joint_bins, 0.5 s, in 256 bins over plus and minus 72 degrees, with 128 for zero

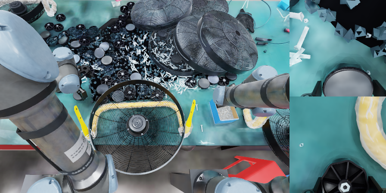R joints -99 -117 -130 -19 84 57, 434 -513 15, 5 -11 -99, -92 -40 0, 73. L joints -68 -119 -122 -34 100 62, 469 375 17, -14 13 -98, -65 -76 0, 79. Camera 86 -5 819, 42 0 -91, 0 -100 0

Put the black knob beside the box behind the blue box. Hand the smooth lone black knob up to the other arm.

127 128 130 126 129 127 71 128 130 129 126 128 128 73
